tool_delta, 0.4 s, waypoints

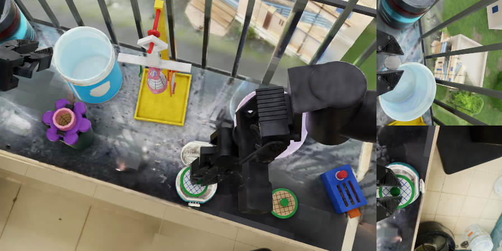R 23 829 142, -43 88 -20, -90 -42 10, 15. L -280 721 364, 23 79 57, 91 3 -42, 25. Camera 891, 0 96 29, 100 0 0

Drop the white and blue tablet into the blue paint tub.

R502491500502500501485 L533542515494503502475
